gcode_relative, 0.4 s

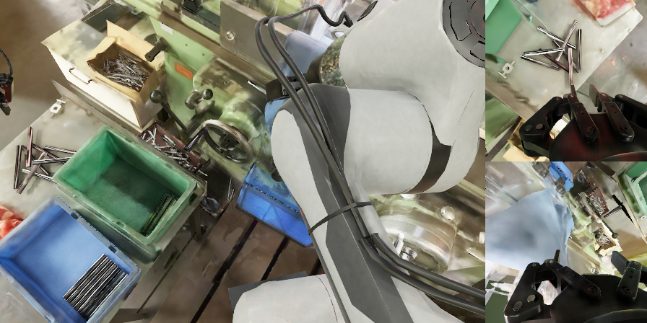R 350 -360 401, 48 2 -88, -1 100 2, 88. L 571 261 149, -17 1 -98, 4 100 0, 29. Camera 45 -143 848, 39 -18 -90, -21 -97 11

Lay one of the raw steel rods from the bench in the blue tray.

T2 G91 G1 X6.7 Y-2.9 Z-7.6 A0.2 B0.8 C0.2 S30.1
